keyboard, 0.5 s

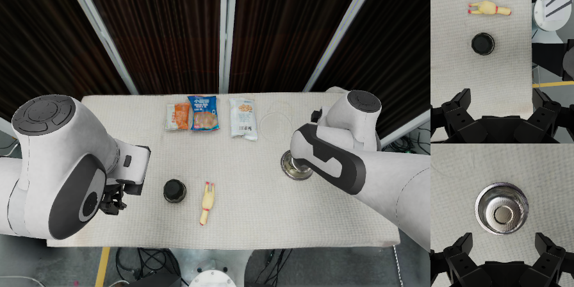R 325 755 291, 1 100 -1, 98 -1 -22, 85. L -209 579 144, -2 100 -3, -10 -3 -99, 85. Camera 878, 1 91 41, 100 -1 0

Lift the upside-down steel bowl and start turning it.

R> d1 f23 w5 q2
